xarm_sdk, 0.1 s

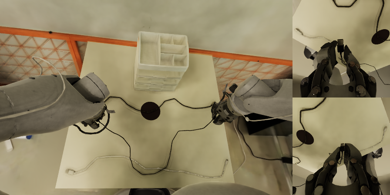R 391 -166 199, 8 1 -100, -66 -75 -6, 7. L 347 314 201, 9 1 -100, 76 -65 6, 13. Camera 125 211 863, 44 -11 -89, 2 -99 14
right.set_servo_cartesian([390.8, -166.5, 198.8, -176.6, -3.0, -41.8])
right.set_gripper_position(52)
left.set_servo_cartesian([346.6, 314.1, 201.5, 176.7, -3.7, 49.7])
left.set_gripper_position(92)

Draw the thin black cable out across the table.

right.set_servo_cartesian([368.5, -182.3, 251.8, -175.2, -4.1, -45.9])
right.set_gripper_position(0)
left.set_servo_cartesian([321.7, 323.1, 252.4, 174.9, -4.1, 55.4])
left.set_gripper_position(0)
